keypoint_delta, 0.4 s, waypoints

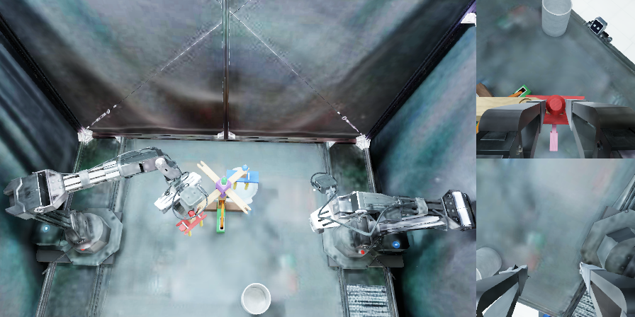R 294 978 250, -14 99 0, 93 13 35, 51. L -113 982 285, 34 81 -47, -70 -11 -71, 19. Camera 1228, 3 90 43, 100 -3 0

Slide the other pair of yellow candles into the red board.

R500500500496499498504501501 L505500504513502514487498487
